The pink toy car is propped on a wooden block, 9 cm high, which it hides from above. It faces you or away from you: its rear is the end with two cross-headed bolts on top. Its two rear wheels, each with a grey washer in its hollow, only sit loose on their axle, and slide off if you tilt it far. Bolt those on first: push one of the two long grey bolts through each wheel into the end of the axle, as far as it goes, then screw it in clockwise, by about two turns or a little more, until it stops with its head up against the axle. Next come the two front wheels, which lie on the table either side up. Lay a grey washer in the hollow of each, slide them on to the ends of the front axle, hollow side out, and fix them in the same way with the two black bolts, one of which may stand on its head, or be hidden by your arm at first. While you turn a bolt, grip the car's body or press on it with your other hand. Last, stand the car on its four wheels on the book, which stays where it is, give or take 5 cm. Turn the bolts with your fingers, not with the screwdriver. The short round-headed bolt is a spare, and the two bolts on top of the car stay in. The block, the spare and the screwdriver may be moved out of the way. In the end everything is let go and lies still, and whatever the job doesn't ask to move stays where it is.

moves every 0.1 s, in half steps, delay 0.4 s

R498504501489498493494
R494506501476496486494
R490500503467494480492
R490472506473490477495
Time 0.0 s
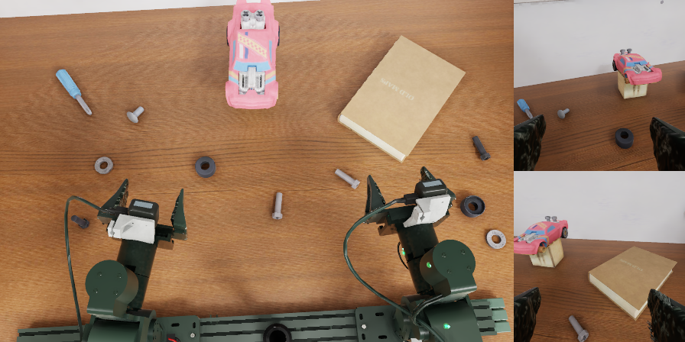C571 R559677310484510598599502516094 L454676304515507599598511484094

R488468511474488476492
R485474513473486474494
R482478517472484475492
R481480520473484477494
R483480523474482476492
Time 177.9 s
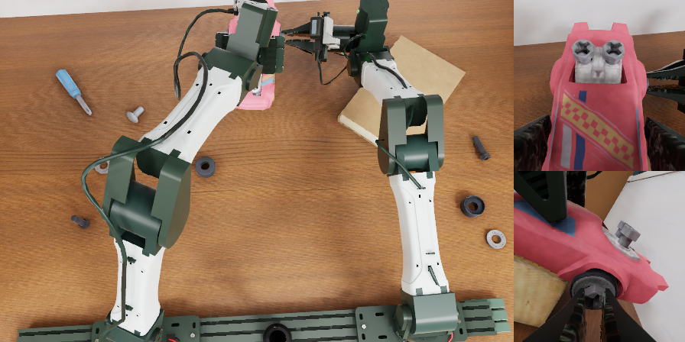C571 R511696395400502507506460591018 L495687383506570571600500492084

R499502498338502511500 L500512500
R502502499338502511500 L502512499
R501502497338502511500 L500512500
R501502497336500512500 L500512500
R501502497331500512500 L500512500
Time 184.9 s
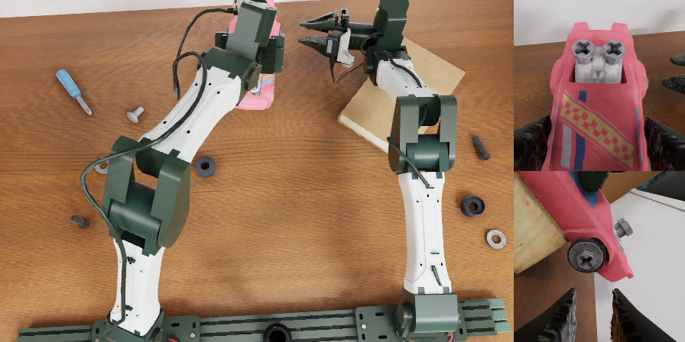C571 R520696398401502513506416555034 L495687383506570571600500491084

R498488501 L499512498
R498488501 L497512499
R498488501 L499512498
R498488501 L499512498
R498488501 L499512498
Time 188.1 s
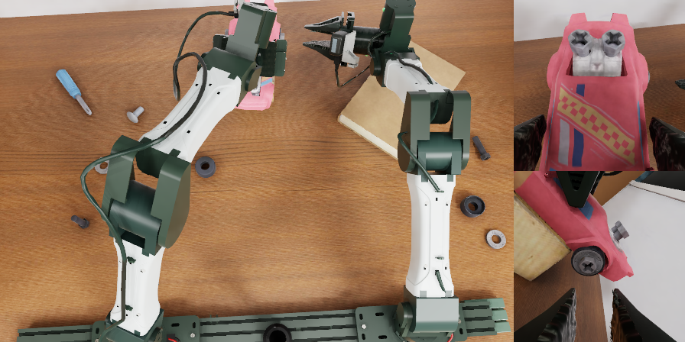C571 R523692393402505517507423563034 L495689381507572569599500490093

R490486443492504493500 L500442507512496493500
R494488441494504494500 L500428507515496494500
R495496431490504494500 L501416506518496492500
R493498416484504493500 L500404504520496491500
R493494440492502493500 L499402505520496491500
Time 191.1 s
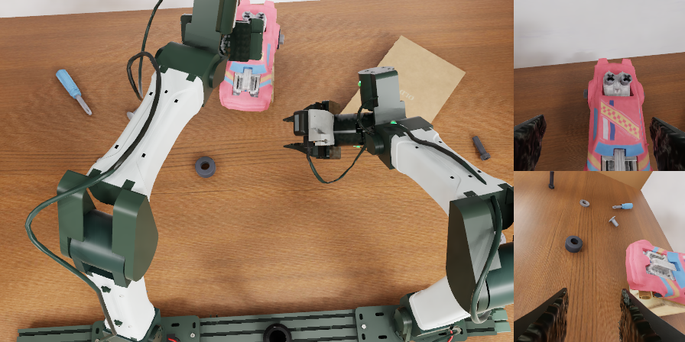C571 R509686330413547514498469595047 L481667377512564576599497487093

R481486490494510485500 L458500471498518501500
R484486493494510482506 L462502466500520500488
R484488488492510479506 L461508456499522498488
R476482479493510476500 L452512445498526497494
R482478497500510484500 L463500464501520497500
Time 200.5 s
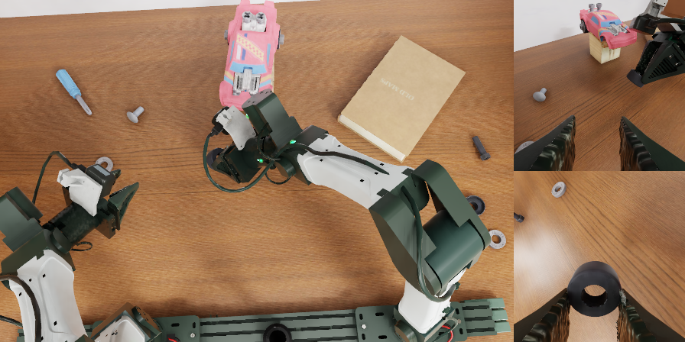C571 R479702326429569513553540575043 L440683309554538575582499442041

R536446479468518541490 L558492548512524484500
R535450477469514539490 L574490540507528475500
R533456477474510531490 L573490530501526474500
R533456474473508529490 L576490521498528473508
R537452472474508531490 L582488515501532474508
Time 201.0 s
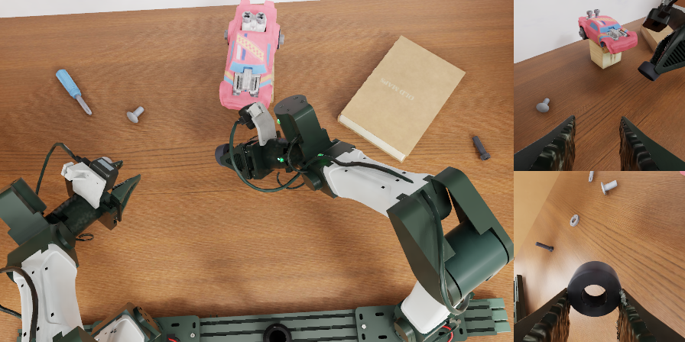C571 R484696326416551517551565556043 L442682314557534575578506438041

R535454473478506529490 L577490509500530477500
R537454472476504530490 L580492498495532475505
R538454474474502531490 L586490492494534478500
R536456475474502527490 L579490489495532480500
R537456476471500526490 L580492482493532481500
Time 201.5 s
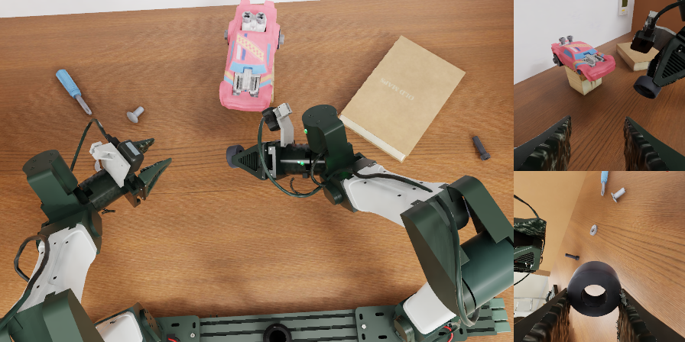C571 R489691322408536516539582540043 L457680322573521564565507424048

R535452477472498528490 L582494474492534482500
R535456480476496526490 L575496473490532483500
R534460476472494523490 L569496467489530485508
R536466475473492520490 L562498467488528486508
R534472476473492518490 L557498467489528488500
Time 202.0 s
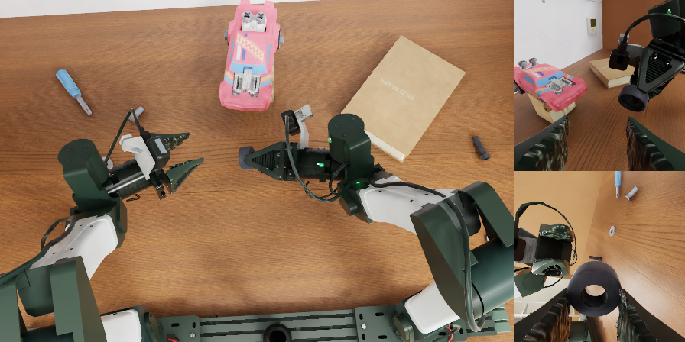C571 R495684320403519514523594525043 L474677321589510545545506411052

R531480478476492514490 L546502471488524491500
R523490480479494508490 L532502479487516494500
R521496481481494507490 L526500481491512496505
R524494482485494506490 L522500483494512497505
R525494483484496505490 L522500483496512498500
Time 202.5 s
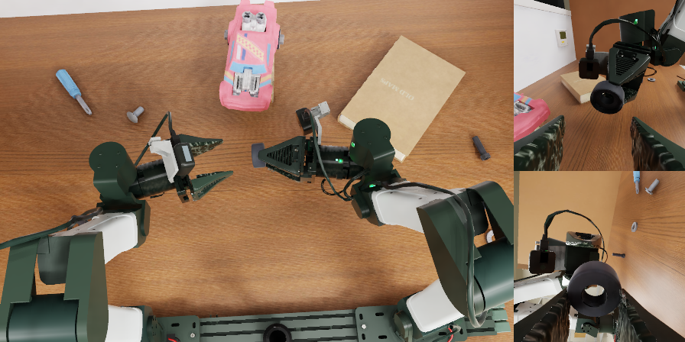C571 R499678318401507510509599515043 L486676316596503529529504404059

R523496484486496504490 L519500485496510498500
R522492483489496504490 L519500485496510498500
R522492485491496505490 L518500487496508498500
R522496485489498504490 L520500486496508498500
R518500487489498502490 L515500489496508498500
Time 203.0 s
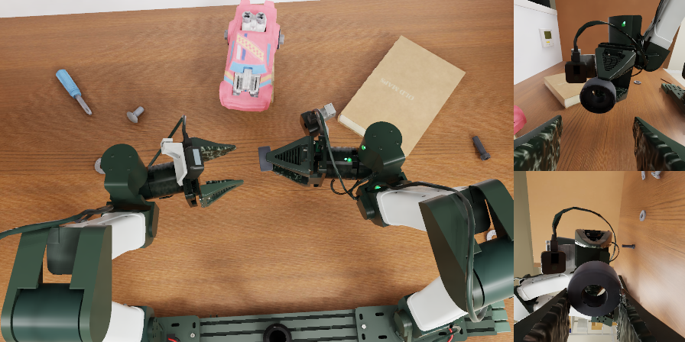C571 R502676315400504505504600504043 L490676313598502521521500402064

R516500491491500501490 L509502492496504498500
R512500493 L505502497
R511500496 L505502497
R511500496 L503502498
R510500497 L505500497
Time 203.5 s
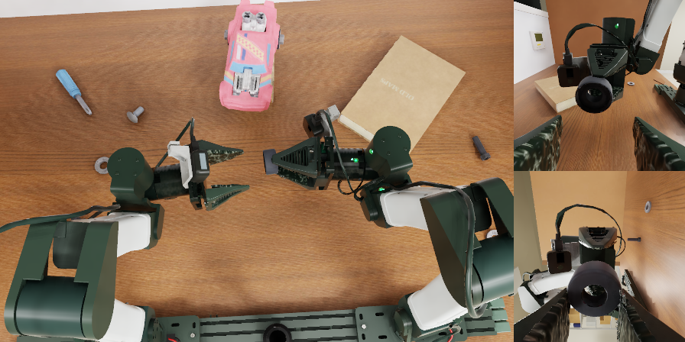C571 R504675313400501502501600499043 L493675311599500516516501401064

R508498498
R503494498
R503494498
R502492499
R502492499
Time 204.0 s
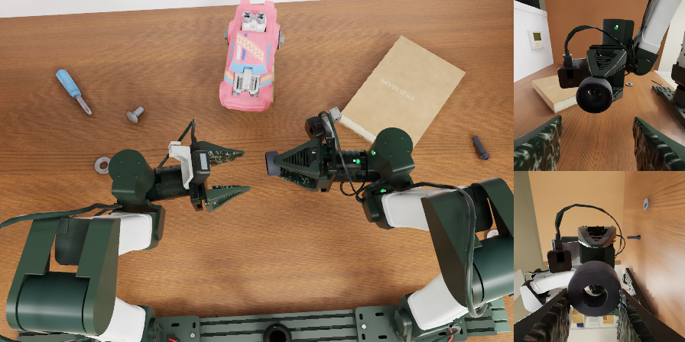C571 R505676313400501502501600496043 L494676310599500515515499401064

R500494500
hold
hold
hold
L518498508
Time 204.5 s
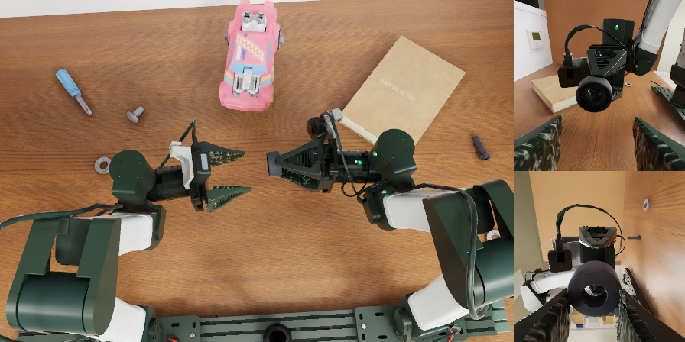C571 R506675313400501502501600497043 L494676310599500515515499401064

L539496515
L544496521498498501500
L539492528501494502500
L533488534504492500500
L532486532507492500500
L521488529507492500500
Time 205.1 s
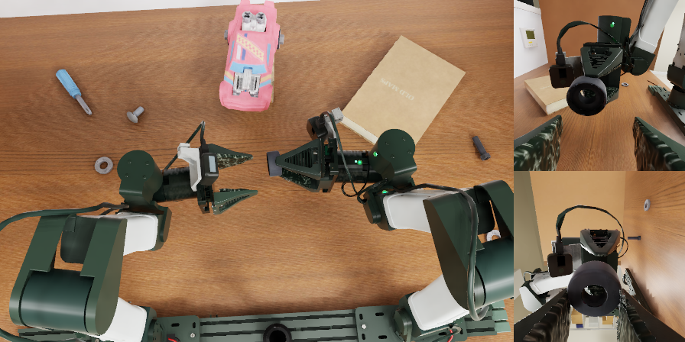C571 R506675313400501502501600497043 L498676308599500512512497401064

L511486524507494500500
R495498496 L507486519507496500500
R497498495 L507486517509498499500
R497498495 L506484515509500499500
R497498495 L506484515509500499500
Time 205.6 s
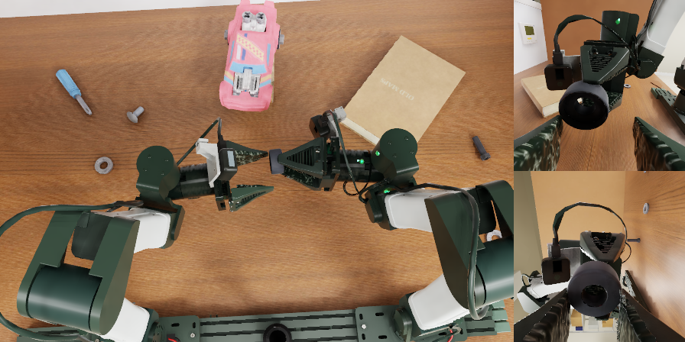C571 R507675314400501504501600497043 L504677311599502514515495401064

R496500493 L505486513509500499500
R495502491 L505488509506500499500
R497504490497494499490 L504492507506500499500
R500504496 L500496504
R505504509 L494506501498498501471
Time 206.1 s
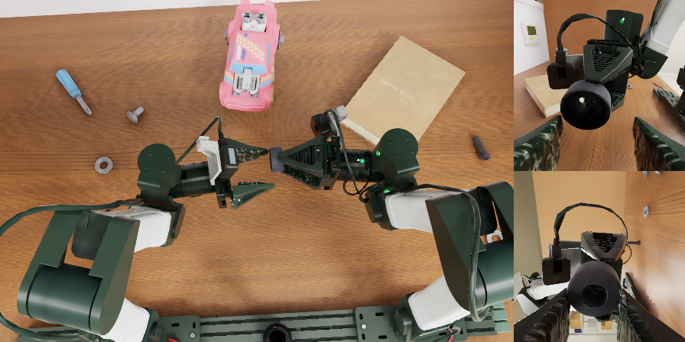C571 R507675314400501506501600498043 L504677312599502515515495401064

R504504511 L494506501498498501471
R504504511 L496504500498498501486
R502504508 L496504500497496499491
R501504506 L496504500497498499491
R501504506 L496504500497498499491
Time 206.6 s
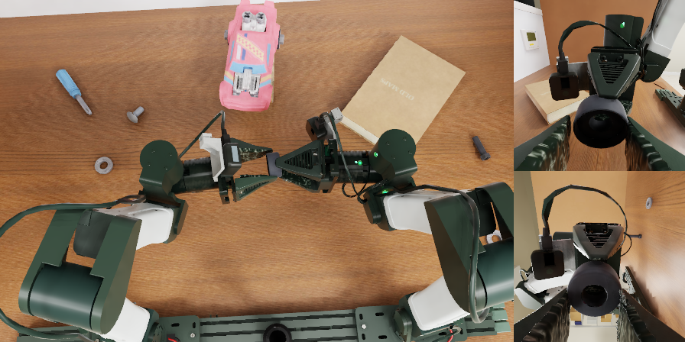C571 R506674312400501501501600499043 L505675312599501514514499401046

R500504504497502499520 L497504499
R500504504498500501520 L497504499
R500502504500500500513 L496506498
L497506495
L500506496
R501494502 L500502496
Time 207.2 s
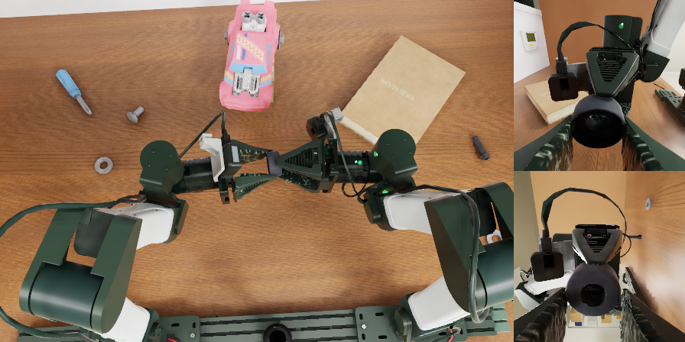C571 R506675312400501501501600498055 L505675313599500514514500401044

R523494503
R543494503
R559498522506510499500
R560502532507518496500
R552502535510520497500
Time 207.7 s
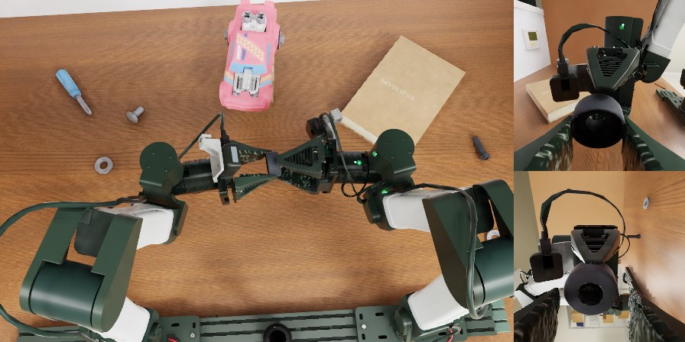C571 R506676313400501502501600496061 L505675313599500515515498401044

R549500545518524494500 L484502509501490506490
R548504555516528491500 L469504518500478512490
R542500557517528490500 L467496519507476512490
R546492564527530487500 L461490520518472515490
R552492569526534485500 L454502520514470520490
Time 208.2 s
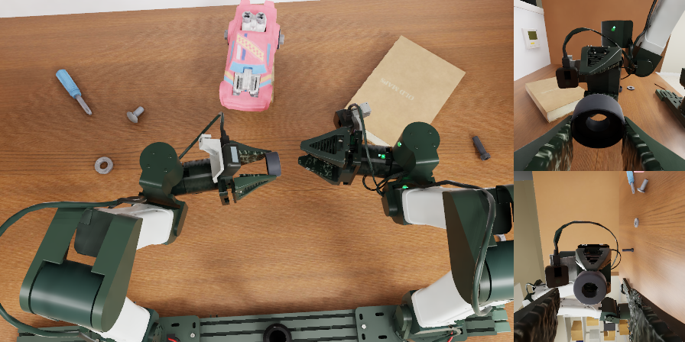C571 R518677320401503514502600495061 L505676313599501515515496401044

R549494564523532484500 L455504519514470520490
R554498561521532481500 L452506516518472524490
R561502562520532479500 L448516509514472529490
R558496557522528478500 L450514506513474527490
R562496555523528475500 L451512512517476529490
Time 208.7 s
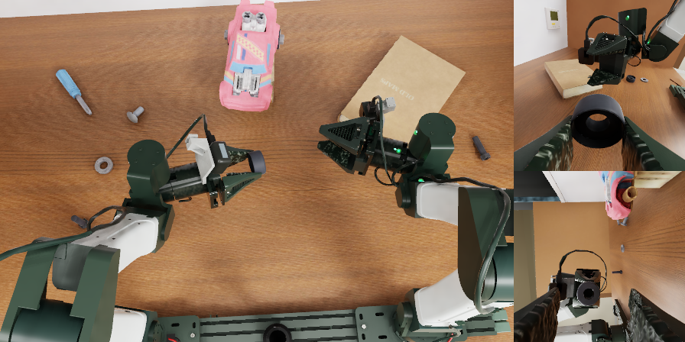C571 R528682330406509534508600494061 L497679315594512530532491406044

R567502552519528473500 L449520516513478534490
R565498548519526473500 L453520515510480533490
R569498543518526471500 L453514523513482534490
R575500542516526468500 L451508531512484537490
R570500538514524469500 L453504534511486535490
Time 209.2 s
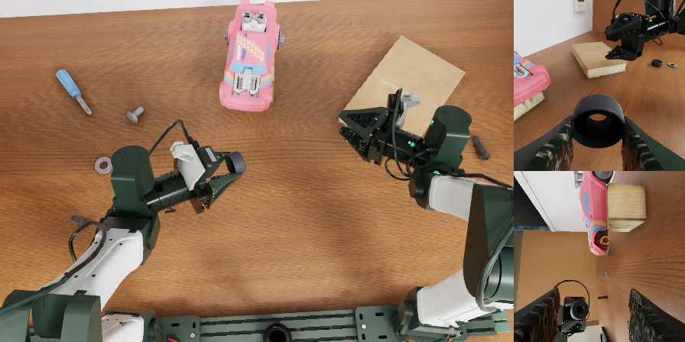C571 R539687340417520552519598493061 L487684316585527546549496413044

R574498536513522467500 L451492540515488538490
R580502530511522463500 L447490540512490541490
R575500526511520466500 L452488537511492540490
R579498521510518464500 L448486534511496540490
R582500518506516462500 L446490527508496542490
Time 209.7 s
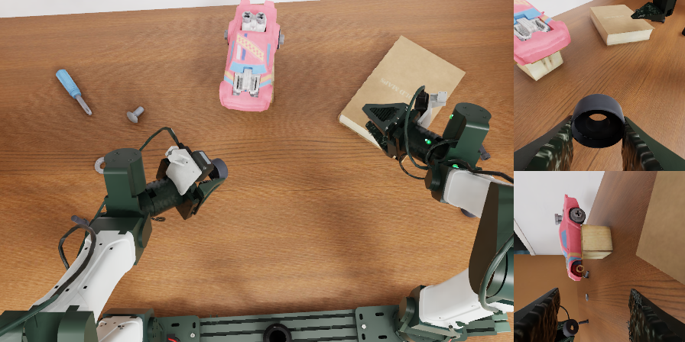C571 R553693346431532565532594488061 L478693316571546552559500419044

R578498515507514464500 L450490525506498538490
R579498510505514460500 L449490520504500539490
R583500503500512461500 L445490516501502541490
R580498502501512462500 L448492514500504539490
R582496499500508461500 L448492514497506539490
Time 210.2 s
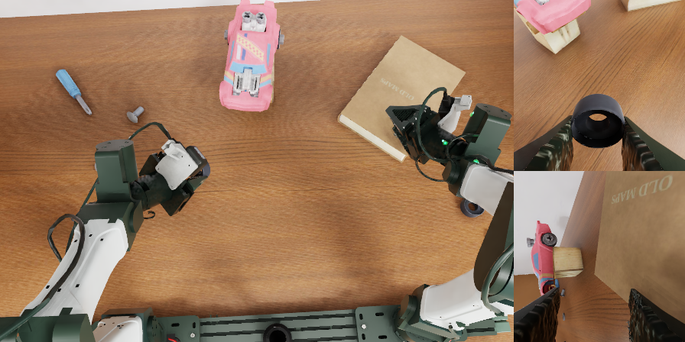C571 R568699347448547571546586477061 L468697318556564553563509423044

R584500489495508459500 L447494512494508538490
R578498487494506462500 L451492515495510535490
R580494482494504462500 L448494518495512535490
R581494476490502462500 L448494518491514537490
R577492477491500464500 L451494519492514535490
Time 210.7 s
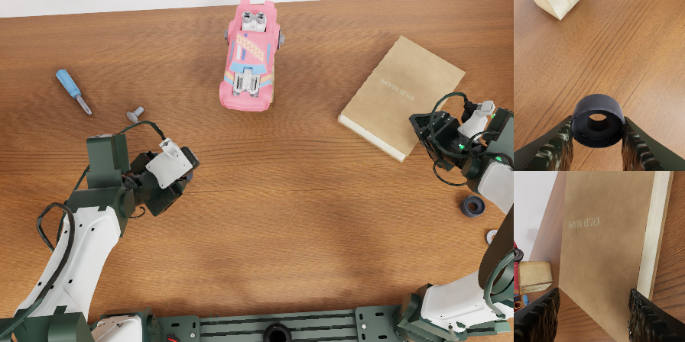C571 R583705344464562570559573465061 L459700317540579546560515422044

R575490473490498462500 L449496520489516534490
R574492464486496464500 L448498521487516533490
R570492462484496465500 L450500522487516530490
R568488458483494466496 L449498520487518530490
R567488452479492468500 L449498516485520530490
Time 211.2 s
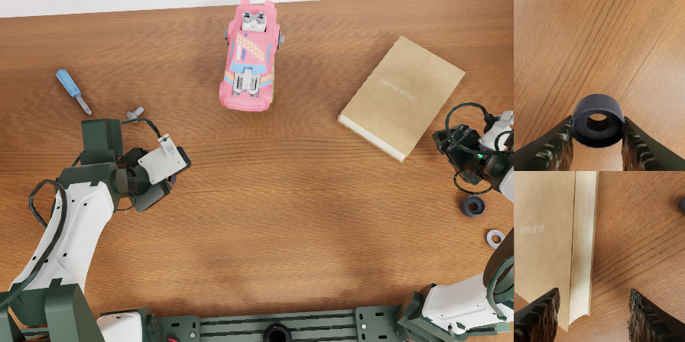C571 R597710336479576561568556453061 L450703316526591533553515417044

R565486453483490471500 L452498516485520527490
R562484448481488472500 L452504516483520526490
R557482442478486474500 L450510513480522525490
R553480444479486475500 L452512514482522524490
R552478442477484476500 L463518512490518519490
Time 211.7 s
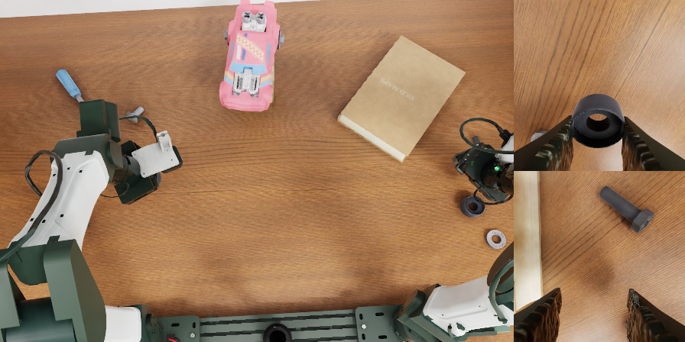C571 R608713324490588545575537445058 L442706317513598517544510411044

R548476435475484480500 L477524513498514513490
R545476437476484482500 L485526511500510507490
R542474441478482482500 L492524502496508505490
R536472447480482486500 L497520490492506502490
R530472452484484488500 L498516492494506501490
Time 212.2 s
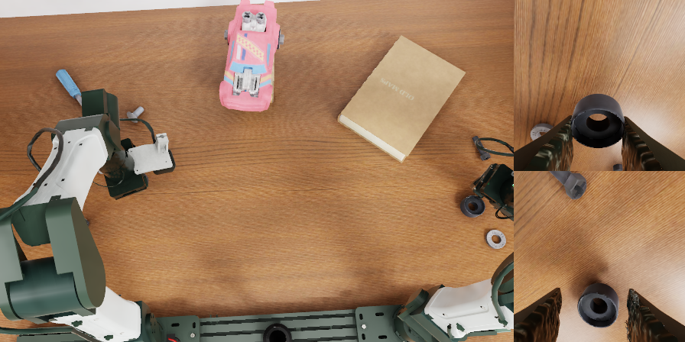C571 R615714309495596526581519444058 L434712317501600504535503406044

R529474462487484489500 L499512494496506500490
R524476474491488489500 L499510494496506500490
R521476481492490491500 L499510494494506501490
R518476483493492492500 L500510493494504501490
R517476486496492493500 L499510494496504500490
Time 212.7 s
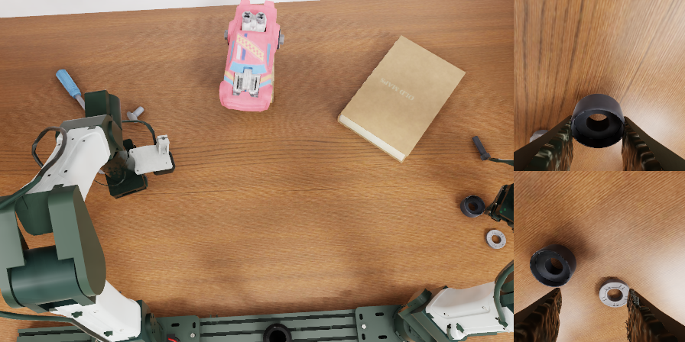C571 R620712296497600509586507449058 L433715318500600502534502406044

R515478487499492494500 L500508496496504500490
R514478488497494495500 L501510495496504500490
R515478489497494495500 L501510495496504500490
R516478491499494494500 L500508496496504500490
R514482496500496493500 L500506496
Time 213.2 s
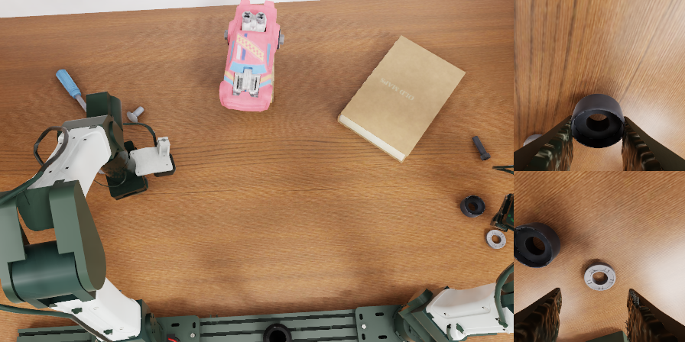C571 R621711291497600502588504453058 L433717317500600500533500406044

R512482500501496495500 L501506497
R510482506503498494500 L501502497
R510482506504498495500 L501502497
R510482506504498495500
R510482506504498495500
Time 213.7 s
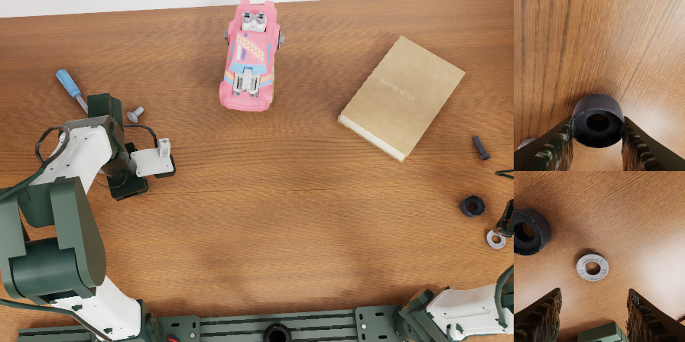C571 R622710288497600498589502455058 L433718317500600499533499406044

R508486507504500495500
R505492504
hold
hold
hold
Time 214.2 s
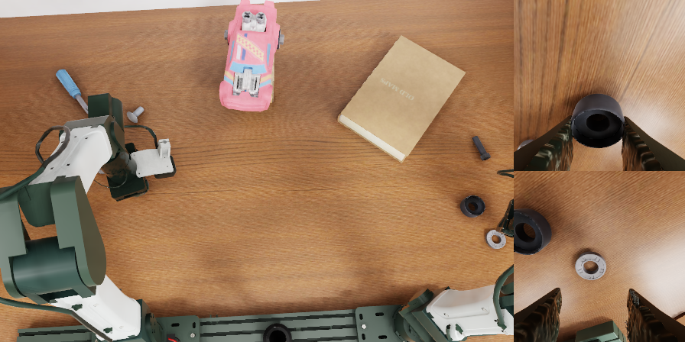C571 R623709288498600499590501456058 L433718316500600498533498405044

hold
L498500501500500500519
L498500501500500500519
L500500500500500500513
hold
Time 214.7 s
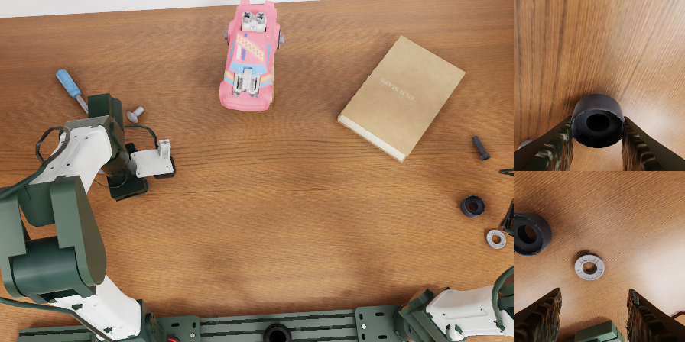C571 R623708289499600500590501456058 L433718316500600498532498405044

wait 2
L499478510508500502500
L497456518516500504500
L486434531523490503500
L474416543525478504500
L462428547517464502500
L453444550512452500500
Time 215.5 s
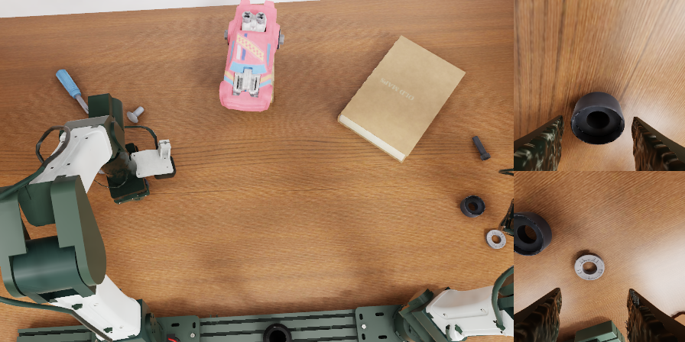C571 R623708289499600500590501456058 L433718317500600498532499405062

L451462542505446497500
L451482535498446497500
L467492523498460497500
L470492524501462497495
L471488521501464497495
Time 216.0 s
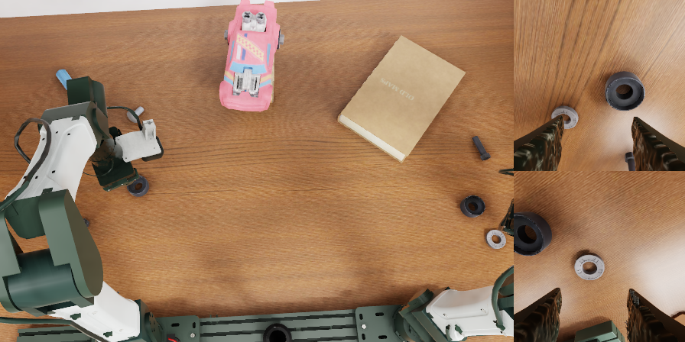C571 R623708289499600500590501456058 L428708322498600506545506411062

L467488523499464498500
L474490519502472499500
L479492519503476501500
L479490516502476499500
L478490517500476500500
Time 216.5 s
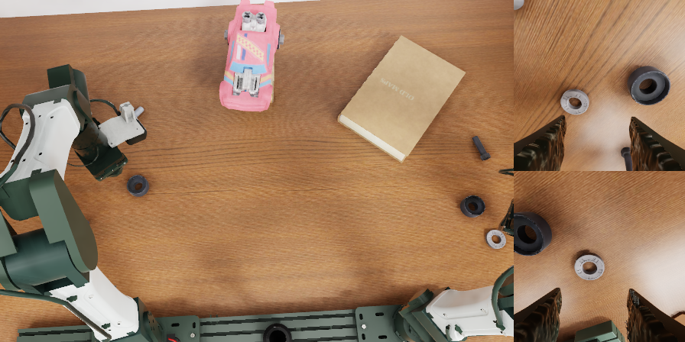C571 R623708289499600500590501456058 L421707325499600501565501424058

L475492517500476500500
L477492516502476499500
L480492514503480501500
L486490512503484501500
L491490512503490501500
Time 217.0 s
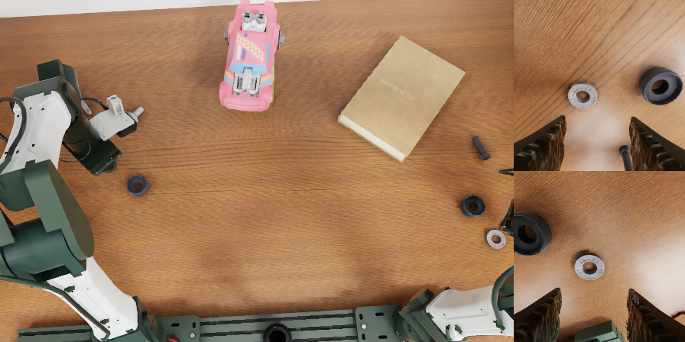C571 R623708289499600500590501456058 L418707327500600498574499432058

L493492511503492501500
L493492511503494501500
L493492511503494501500
L493492508503494501500
L496496505
